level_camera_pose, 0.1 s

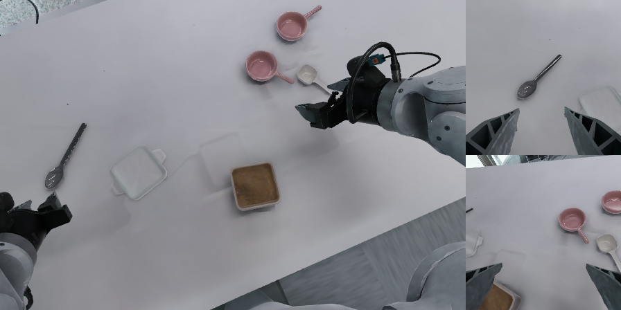R 148 612 289, -54 73 43, 78 23 58, 82. L -342 670 111, -17 76 62, 95 -5 32, 45. Camera 821, 0 96 28, 100 0 0
R537653322446573543578523558082 L415668278483576562595495532045

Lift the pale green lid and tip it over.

R534651320445577533578531555082 L418673280482584552591494541044
